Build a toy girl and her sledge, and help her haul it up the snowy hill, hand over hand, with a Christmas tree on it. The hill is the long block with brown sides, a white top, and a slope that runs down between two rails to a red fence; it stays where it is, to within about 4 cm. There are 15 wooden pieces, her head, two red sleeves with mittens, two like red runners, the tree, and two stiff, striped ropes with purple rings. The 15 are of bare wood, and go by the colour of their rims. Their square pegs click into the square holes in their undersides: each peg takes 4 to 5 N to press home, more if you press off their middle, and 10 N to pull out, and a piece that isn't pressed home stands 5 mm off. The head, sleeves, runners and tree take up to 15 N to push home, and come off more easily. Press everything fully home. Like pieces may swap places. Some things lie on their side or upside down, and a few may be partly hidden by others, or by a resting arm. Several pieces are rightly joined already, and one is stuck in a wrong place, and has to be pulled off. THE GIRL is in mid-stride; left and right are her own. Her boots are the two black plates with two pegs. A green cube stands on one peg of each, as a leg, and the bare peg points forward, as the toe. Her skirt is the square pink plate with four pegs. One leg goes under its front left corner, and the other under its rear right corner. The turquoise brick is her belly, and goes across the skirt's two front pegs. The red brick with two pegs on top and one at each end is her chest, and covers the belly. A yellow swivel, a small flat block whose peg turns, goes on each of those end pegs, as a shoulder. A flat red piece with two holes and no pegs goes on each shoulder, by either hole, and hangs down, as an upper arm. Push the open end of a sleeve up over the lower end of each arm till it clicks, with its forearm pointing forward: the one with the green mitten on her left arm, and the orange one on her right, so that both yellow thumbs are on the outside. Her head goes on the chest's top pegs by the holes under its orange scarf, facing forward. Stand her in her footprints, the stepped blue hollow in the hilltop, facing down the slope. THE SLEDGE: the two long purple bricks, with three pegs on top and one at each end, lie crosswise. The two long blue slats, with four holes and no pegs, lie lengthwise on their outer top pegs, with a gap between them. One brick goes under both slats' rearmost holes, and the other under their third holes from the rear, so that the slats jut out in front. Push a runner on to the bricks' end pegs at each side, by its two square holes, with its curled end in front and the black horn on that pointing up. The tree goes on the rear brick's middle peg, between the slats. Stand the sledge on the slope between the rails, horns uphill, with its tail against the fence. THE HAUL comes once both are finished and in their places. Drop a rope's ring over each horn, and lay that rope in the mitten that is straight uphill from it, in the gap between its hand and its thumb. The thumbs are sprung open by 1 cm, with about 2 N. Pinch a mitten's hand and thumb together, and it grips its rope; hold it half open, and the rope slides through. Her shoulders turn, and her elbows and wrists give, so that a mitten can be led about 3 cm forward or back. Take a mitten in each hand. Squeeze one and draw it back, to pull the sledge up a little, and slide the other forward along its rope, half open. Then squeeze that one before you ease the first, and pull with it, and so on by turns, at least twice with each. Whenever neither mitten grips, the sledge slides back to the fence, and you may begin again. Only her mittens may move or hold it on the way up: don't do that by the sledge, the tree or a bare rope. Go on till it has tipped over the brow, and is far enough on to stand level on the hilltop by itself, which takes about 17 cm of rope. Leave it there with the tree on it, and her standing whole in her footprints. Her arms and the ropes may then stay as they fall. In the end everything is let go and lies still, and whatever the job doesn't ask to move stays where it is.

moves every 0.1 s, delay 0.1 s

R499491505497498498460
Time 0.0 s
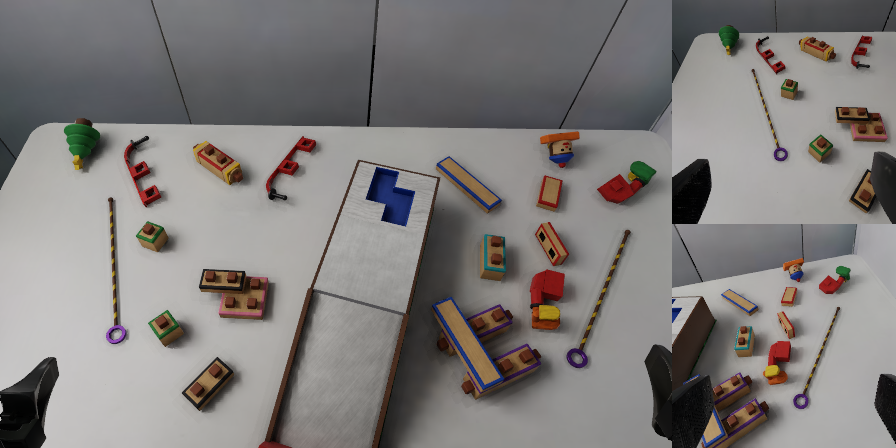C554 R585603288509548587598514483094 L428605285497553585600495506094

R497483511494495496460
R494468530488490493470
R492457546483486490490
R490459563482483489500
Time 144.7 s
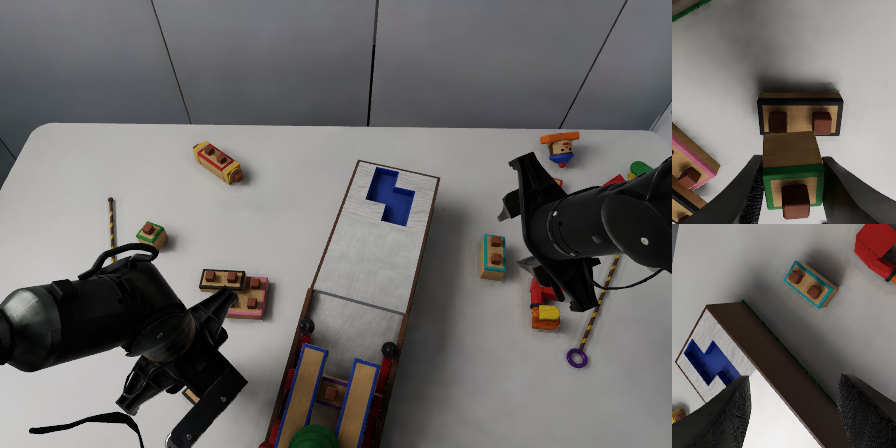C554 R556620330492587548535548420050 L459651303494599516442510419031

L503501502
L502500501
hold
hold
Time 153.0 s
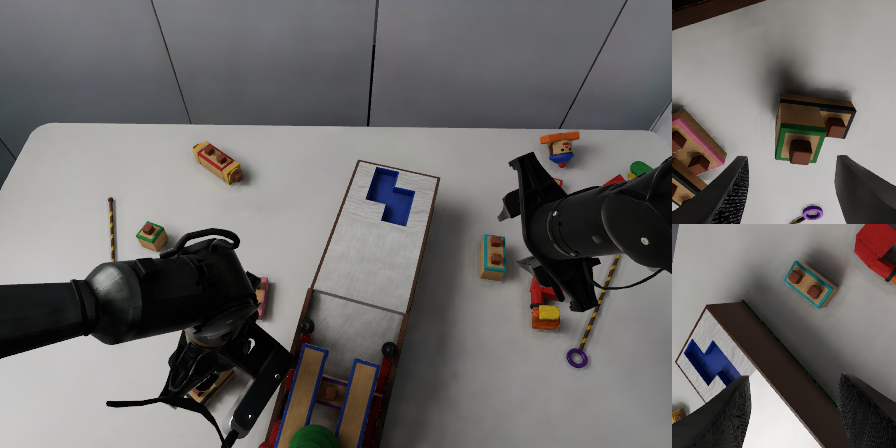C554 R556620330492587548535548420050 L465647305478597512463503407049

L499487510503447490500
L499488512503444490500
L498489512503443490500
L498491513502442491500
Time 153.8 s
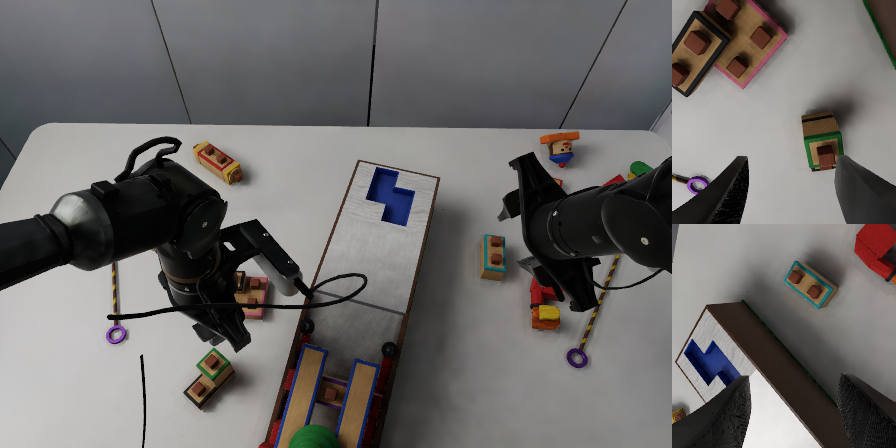C554 R556620330492587548535548420050 L464641314490599498569506428049

L497497517498442492500
L496498518498442492500
L496499519497442493500
L495500520496442493500
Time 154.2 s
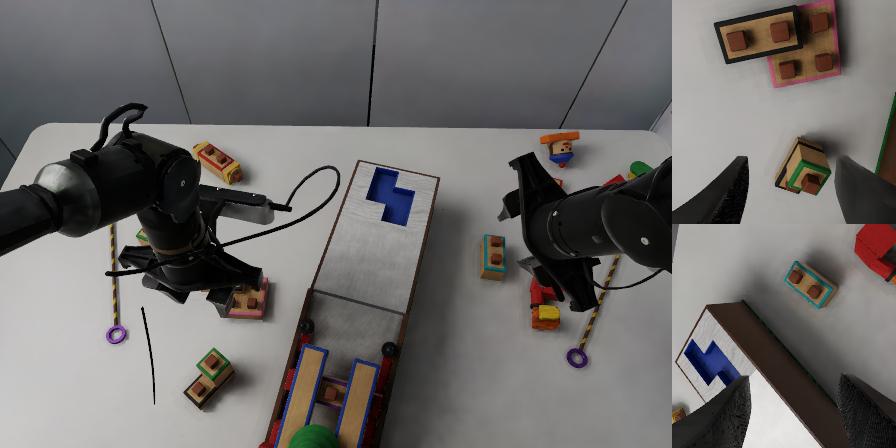C554 R556620330492587548535548420050 L462640320501600493600498492049

L494501521496442493500
L492502522496442493500
L491503523495442492500
L490503526495442492500
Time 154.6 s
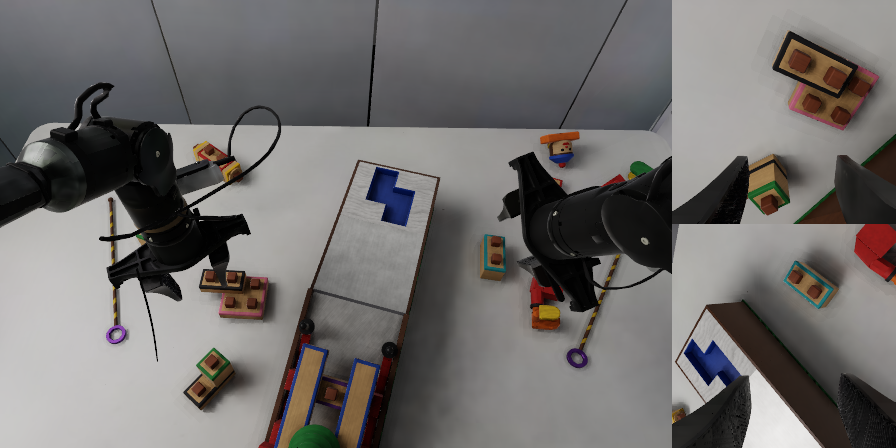C554 R556620330492587548535548420050 L459641326511599491585495553049

L490506527494441492500
L490509528494441492500
L492518526495446493500
L494525524495452493500
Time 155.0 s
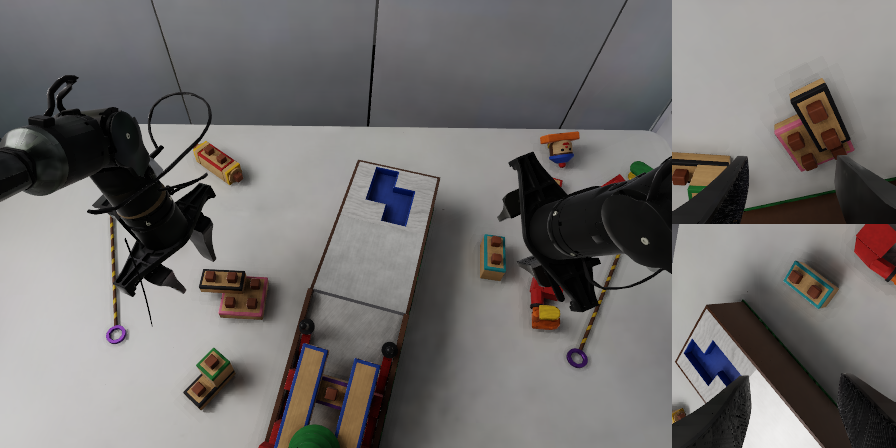C554 R556620330492587548535548420050 L455644333522597493536498593049

L499526517498469496500
L502525508499483498500
L502516502500493499500
L502508501501497499500
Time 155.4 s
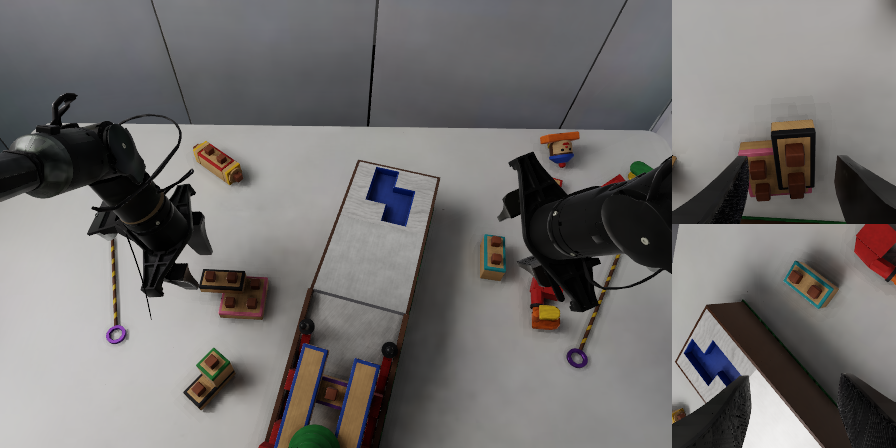C554 R556620330492587548535548420050 L453651338527596498504501600049

L501499502
L500495503502500500500
L500495502
L501495503
L501496503
L500496503
L500496503
L500496503
L500496503
L500496503
L500496503
L500496503
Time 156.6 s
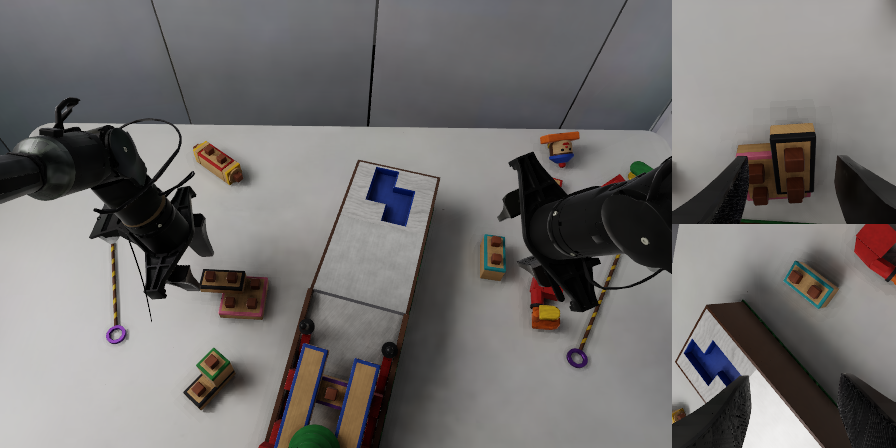C554 R556620330492587548535548420050 L454652338527596498503501600049

L500497502
L500499502
hold
hold
